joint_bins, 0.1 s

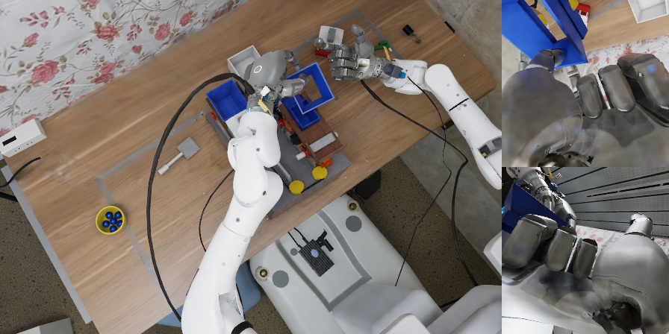R joints -44 -29 0 -78 90 -48 45, 569 -187 386, 1 39 92, -38 -85 36, 67, tips -71 -123 238, -67 -203 238, -29 -143 139, -8 -143 134, 11 -149 126. L joints 5 42 50 -119 -6 37 -24, 561 -81 356, -13 -61 -78, 99 -11 -8, 0, tips -56 161 214, -57 170 216, -33 153 124, -12 156 120, 8 161 112. Camera 275 271 1205, 20 -14 -97, -58 -81 0

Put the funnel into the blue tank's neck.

128 128 128 128 128 128 128 186 128 128 128 128 128 128 128 128 128 128 128 128 128 128 128 122 126 133 129 128 140 121 0 128 128 128 128 128 128 128 128 128 128 128 128 128 128 128
